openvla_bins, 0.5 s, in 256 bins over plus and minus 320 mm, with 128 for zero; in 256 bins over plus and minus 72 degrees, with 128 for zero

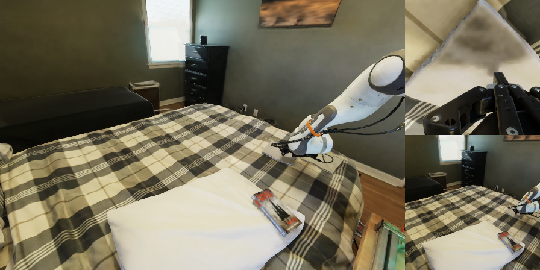R 512 119 1003, -6 57 82, -100 -2 -6, 0. Camera 710, 5 -85 -52

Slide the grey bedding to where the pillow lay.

123 133 115 125 125 127 0
